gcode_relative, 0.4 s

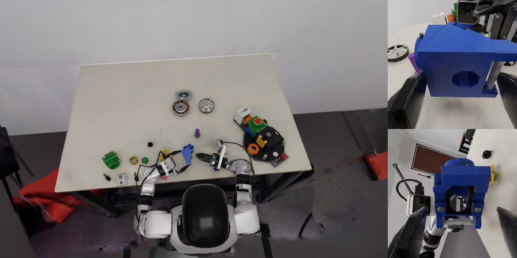R 307 -7 87, 32 95 3, 29 -7 -95, 76. L 300 55 81, 48 -87 -8, -86 -45 -24, 66. Camera -100 35 1049, 49 -3 -87, -5 -100 0

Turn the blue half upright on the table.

T1 G91 G1 X7.6 Y23.8 Z3.2 A0.9 B0.4 C-1.1 S75.0
T2 G91 G1 X0.2 Y-0.1 Z0.3 A0.0 B0.0 C0.0 S52.2
